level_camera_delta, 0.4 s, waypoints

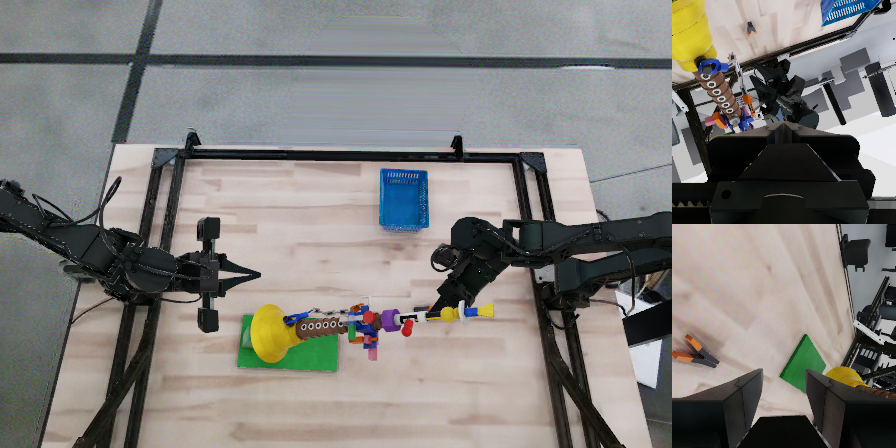R 199 927 237, -61 65 -46, -42 -75 -50, 35. L -143 787 263, 92 38 14, -1 -33 94, 0. Camera 1045, 0 91 42, 100 0 0

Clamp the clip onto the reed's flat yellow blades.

R511521508533485499501 L477505512486502494500
